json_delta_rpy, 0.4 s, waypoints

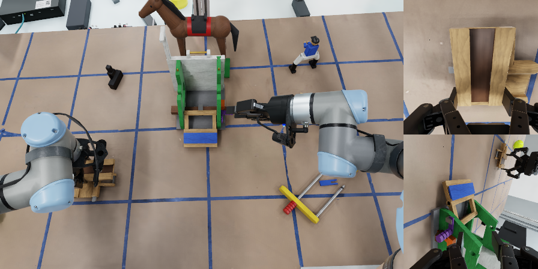R 532 -85 131, 25 84 -48, -15 52 84, 45. L 405 377 30, 0 17 -99, -100 1 0, 64. Camera 175 -20 791, 40 4 -91, -2 -100 -5

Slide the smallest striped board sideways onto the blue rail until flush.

{"right": {"position": {"x": -34.9, "y": 19.2, "z": 31.1}, "rotation": {"roll": -15.1, "pitch": -34.1, "yaw": 19.7}, "grip": 0.52}, "left": {"rotation": {"roll": -0.1, "pitch": 0.0, "yaw": 0.0}, "grip": 0.27}}
